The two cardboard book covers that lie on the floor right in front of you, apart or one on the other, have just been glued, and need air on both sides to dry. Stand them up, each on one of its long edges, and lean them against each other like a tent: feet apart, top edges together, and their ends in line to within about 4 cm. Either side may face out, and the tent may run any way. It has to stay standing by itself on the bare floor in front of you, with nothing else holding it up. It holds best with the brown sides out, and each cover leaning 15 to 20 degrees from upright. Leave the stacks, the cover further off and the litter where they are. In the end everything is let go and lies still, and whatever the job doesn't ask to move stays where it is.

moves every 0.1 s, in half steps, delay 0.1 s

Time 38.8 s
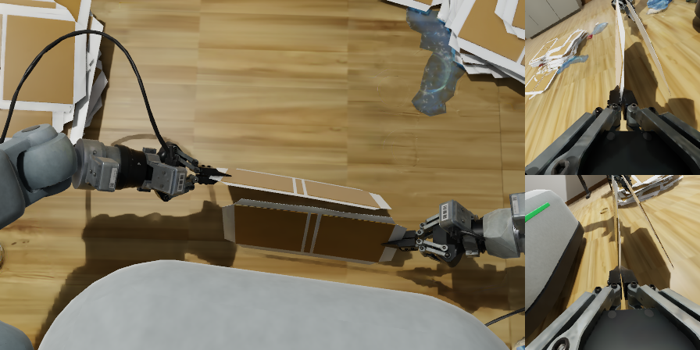C579 R546773276412547498515532594004e621653245 L486767303587549501482533407003e375667254

R484502501501502504497 L503512495496496499498
R486500500 L504512497496496499498
R485498496 L500508502e505510491
R487498496 L494506503e502506489
R489498494 L493502505
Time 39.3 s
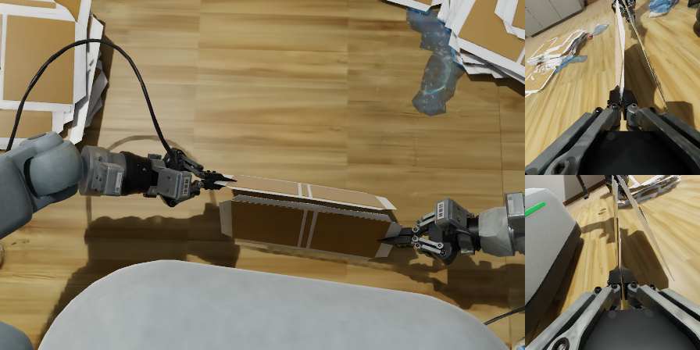C579 R545773277412547500516530594004e621655243 L488769302588548501485530406003e377669253

R491496493e498506498 L495502507
R490496492 L497502505
R490496492 L497502505
R493498493 L497502505
R495498497 L496502503
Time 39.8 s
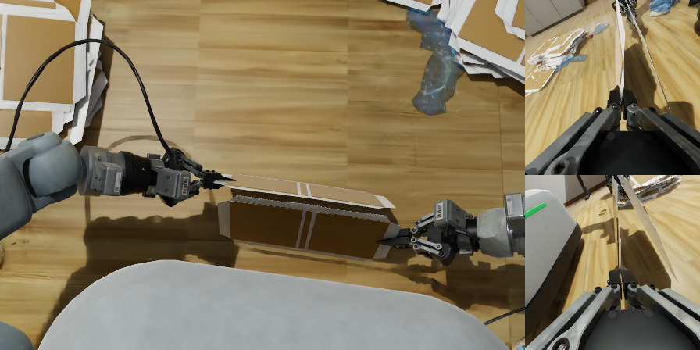C579 R544773276411546499515531594004e621656242 L488769302588548501485530406003e377669252

hold
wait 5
R501504504 L499504496
R501508508502500502497 L499508494
R501508508 L499508492
R503508504 L503506493
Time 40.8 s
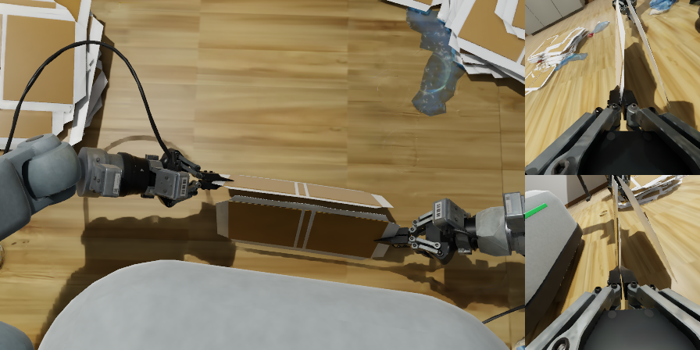C579 R543774277411545499514530594004e620657243 L487770302587548502486530406003e377669252

R501506506e497514484 L503504491
R499504504e499512484 L503502493
L503500495
L504500497
L504500497
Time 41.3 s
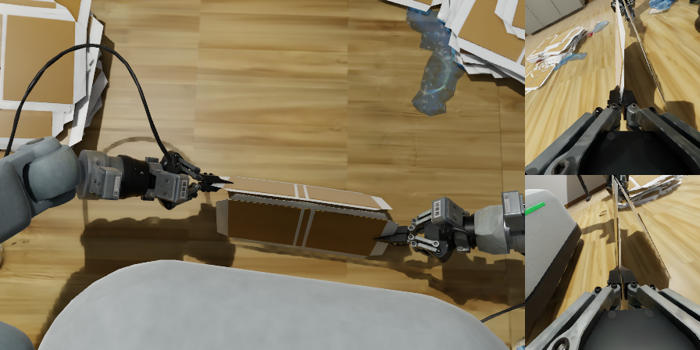C579 R543775278411545499514530594004e619659241 L487771301588548502486530406003e377670251

L504500497
hold
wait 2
R500500500500500500514 L500500500500500500514
R500500500500500500507 L500500500500500500507
hold
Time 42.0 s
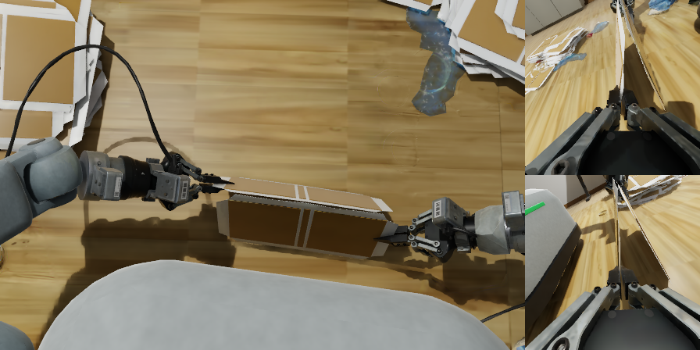C579 R543775278411545499514530594008e619659241 L487771301588548502486530406007e377670251

hold
hold
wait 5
R500500500500500500506 L500500500500500500507
R500500500500500500506 L500500500500500500507
R500500500500500500505 L500500500500500500505
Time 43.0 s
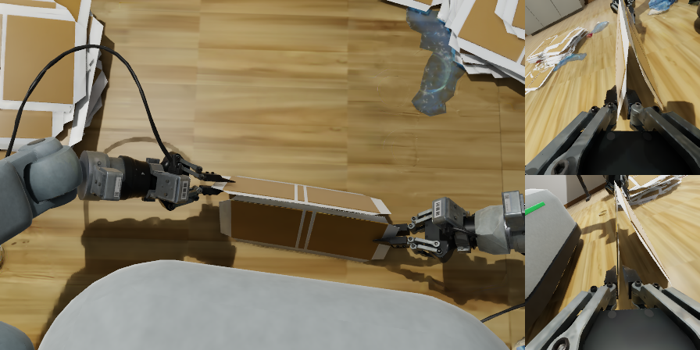C579 R543775278411545499515530594013e619659241 L487771301588548502486530406012e377670251

hold
hold
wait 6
R508496499500500500508 L492496501500500500509
R516494499500500500508 L484494501500500500509
R533488500500500500506 L466488502500500500507
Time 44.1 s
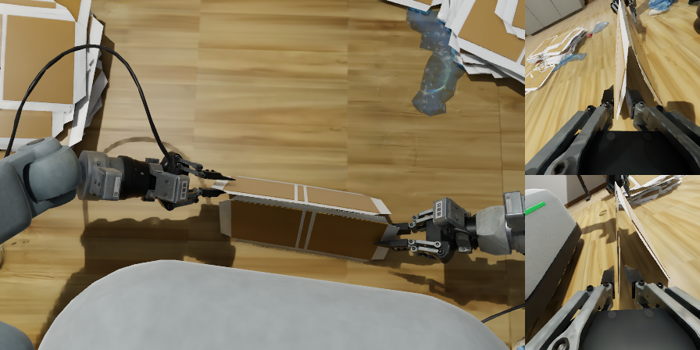C579 R544775277411545499514530594020e620659240 L486771301588548502486530406019e376669251

R545482502 L456482502
R562476504e517488469 L441476502
R566470505e518488462 L437470499
R546480506 L453478498
R549468502 L451466500
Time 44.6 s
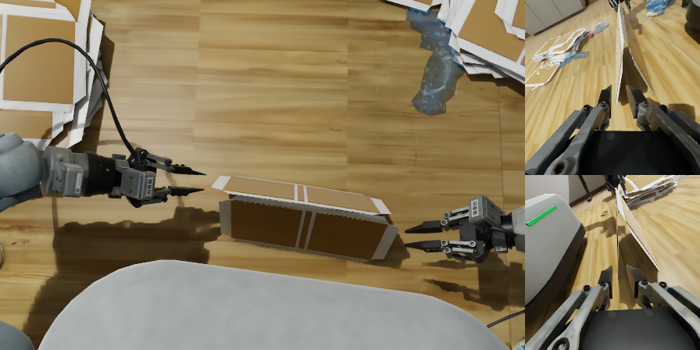C579 R557769277411545499514530594023e623655235 L474766301588548502486530406024e371661250

R558448494 L441446502
R564440497 L437442511
R544442496e522464462 L455444508e475454486
R516466497e512484474 L482466501e488478488
R502488500 L494488501
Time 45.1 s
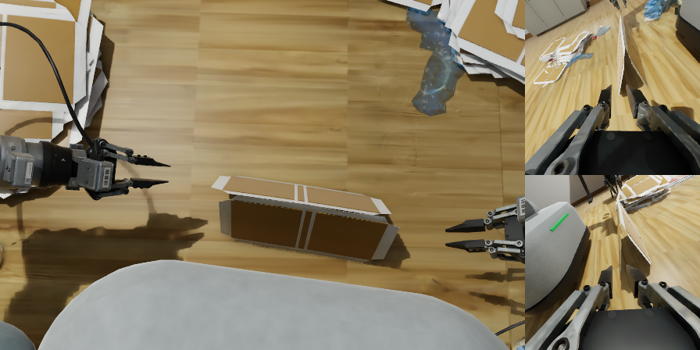C579 R570758276411546499515530594023e628648229 L461754303588548502485530406024e365650249

R492498499 L503498495
R496500501
R496500501
hold
hold
